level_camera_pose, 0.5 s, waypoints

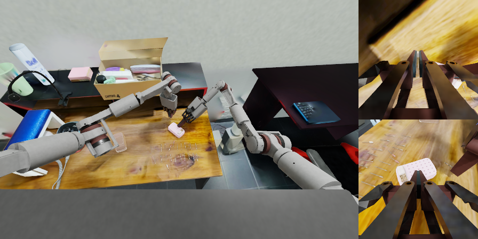R 10 722 470, -63 71 -31, -44 0 90, 0. L -49 720 539, 1 99 10, 90 3 -44, 5. Base. Head 0 55. Camera 765, 1 82 58, 100 -1 0
R502681367437571469456500590000 L488680385501599510590503456005 B500500500 E500500

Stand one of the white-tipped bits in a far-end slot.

R503681367437571469455500589000 L487677384503596528592508462003 E500499
